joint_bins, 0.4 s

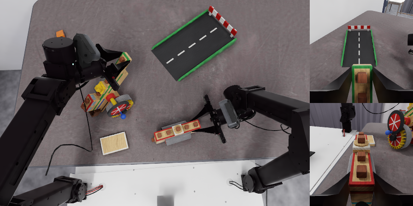R joints 9 103 46 -53 -74 -112, 197 -107 82, -24 94 -26, 97 24 0, 31. L joints -13 83 67 -16 40 23, 379 110 243, 49 -77 -41, -84 -54 0, 31. Camera 76 32 765, 30 -1 -95, -5 -100 0

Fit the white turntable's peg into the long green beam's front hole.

128 128 128 128 128 128 0 103 173 188 72 88 134 0
